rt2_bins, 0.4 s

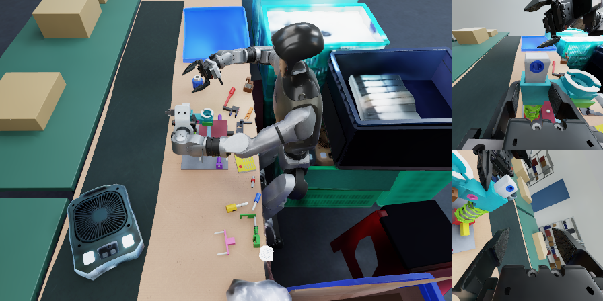R 350 -141 233, 78 61 -16, 40 -28 87, 69. L 362 -30 179, -5 -97 -25, -100 5 -1, 42. Camera 260 737 948, -3 -61 -79, -100 5 0

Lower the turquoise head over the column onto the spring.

0 128 128 128 128 128 128 40 128 128 128 129 128 128 93
